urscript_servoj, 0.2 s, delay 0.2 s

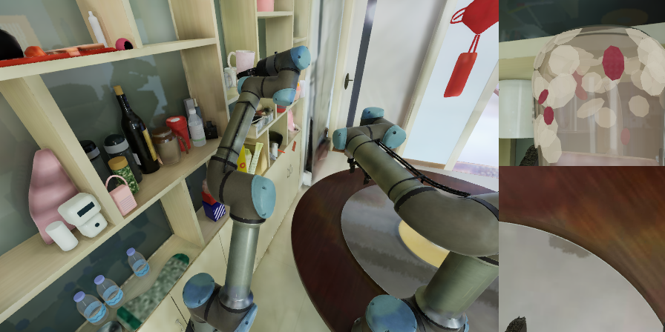R joints -76 -91 -86 -93 90 79, 514 -311 353, 0 0 -100, 90 44 0, 88. L joints -108 -117 -27 -74 157 -35, 658 209 800, 57 78 -25, -81 59 1, 79. Camera -338 -2 977, 82 19 -55, 17 -98 -9
servoj([-1.3189, -1.5918, -1.5057, -1.6300, 1.5646, 1.3799]) # right
rq_move(0) # right
servoj([-1.8872, -2.0468, -0.4677, -1.2956, 2.7384, -0.6095]) # left
rq_move(26) # left

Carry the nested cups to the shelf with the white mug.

servoj([-1.7507, -2.1414, -0.3472, -1.1648, 2.6255, -0.4366]) # left
rq_move(142) # left
